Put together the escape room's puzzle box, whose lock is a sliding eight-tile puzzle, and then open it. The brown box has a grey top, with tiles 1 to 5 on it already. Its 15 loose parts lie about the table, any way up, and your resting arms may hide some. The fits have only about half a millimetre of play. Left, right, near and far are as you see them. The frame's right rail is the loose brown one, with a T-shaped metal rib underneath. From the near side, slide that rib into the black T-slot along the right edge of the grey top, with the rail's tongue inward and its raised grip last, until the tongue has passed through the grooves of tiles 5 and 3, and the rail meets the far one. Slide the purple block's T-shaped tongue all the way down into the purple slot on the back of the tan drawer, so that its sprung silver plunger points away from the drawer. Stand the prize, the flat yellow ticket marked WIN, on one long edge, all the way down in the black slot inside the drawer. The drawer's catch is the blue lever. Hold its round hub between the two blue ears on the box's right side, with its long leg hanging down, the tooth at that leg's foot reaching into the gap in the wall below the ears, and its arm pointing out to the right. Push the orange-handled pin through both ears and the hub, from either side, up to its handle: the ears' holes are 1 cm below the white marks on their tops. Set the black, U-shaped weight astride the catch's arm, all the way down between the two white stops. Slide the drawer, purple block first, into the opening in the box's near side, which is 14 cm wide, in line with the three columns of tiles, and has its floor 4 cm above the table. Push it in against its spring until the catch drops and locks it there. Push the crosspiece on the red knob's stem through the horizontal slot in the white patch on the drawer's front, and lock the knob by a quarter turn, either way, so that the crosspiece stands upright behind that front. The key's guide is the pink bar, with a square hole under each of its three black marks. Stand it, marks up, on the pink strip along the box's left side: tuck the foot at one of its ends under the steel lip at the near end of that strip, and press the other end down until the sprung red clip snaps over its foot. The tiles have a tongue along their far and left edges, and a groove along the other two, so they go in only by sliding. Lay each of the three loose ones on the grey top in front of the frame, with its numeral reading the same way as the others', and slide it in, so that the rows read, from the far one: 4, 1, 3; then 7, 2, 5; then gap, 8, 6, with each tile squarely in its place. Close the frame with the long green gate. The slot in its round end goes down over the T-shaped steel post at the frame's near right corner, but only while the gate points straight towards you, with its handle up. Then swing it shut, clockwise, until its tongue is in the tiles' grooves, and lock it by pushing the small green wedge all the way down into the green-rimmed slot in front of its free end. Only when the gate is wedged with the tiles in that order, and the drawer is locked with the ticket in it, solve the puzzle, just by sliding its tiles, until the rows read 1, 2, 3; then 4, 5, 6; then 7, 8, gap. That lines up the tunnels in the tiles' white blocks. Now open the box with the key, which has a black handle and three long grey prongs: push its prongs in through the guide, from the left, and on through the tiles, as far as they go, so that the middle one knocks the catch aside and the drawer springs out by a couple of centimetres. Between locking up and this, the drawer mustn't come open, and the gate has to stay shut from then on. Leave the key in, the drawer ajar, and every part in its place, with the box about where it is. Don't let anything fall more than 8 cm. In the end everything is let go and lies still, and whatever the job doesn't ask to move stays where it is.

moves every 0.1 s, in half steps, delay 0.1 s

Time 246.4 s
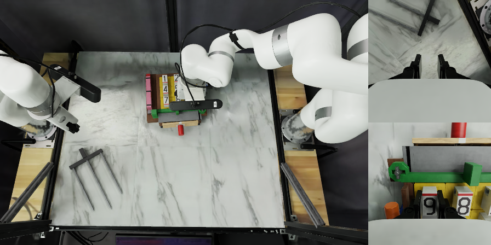C570 R504721354500600500600500509020 L406688315500600500418500557026

R498500533
R496500545
R497500548500502500507
R497500544
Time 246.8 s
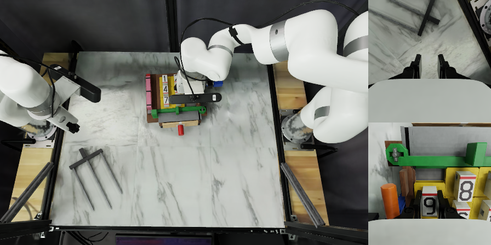C570 R503721360500600500600500509020 L406688315500600500418500557026

R499500532
R499500521
R500500511
R500500506
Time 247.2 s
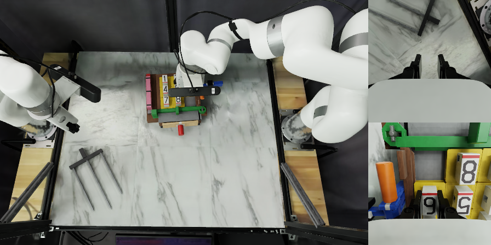C570 R503721366500600500600500509020 L406688315500600500418500557026

R500500506
R500500506
R500500506
R500500506
R500500504
R500500504
R500500504
R500500504
R500500504
R500500504
R500500504
R499498502500500500514 L501508496502494501500
R498496499500500500510 L503516493503486503500
R499494497500500500507 L502530488505476504513
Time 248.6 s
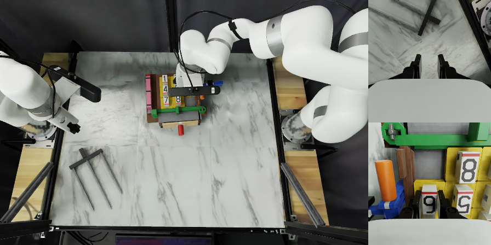C570 R502721367500600500600500508026 L407689315500600501416499553026

R501494498 L502540484507470505513
R500482500 L498556478511462506509
R500470500 L496566475512452507500
R503444510501494503500 L490570475514452507500
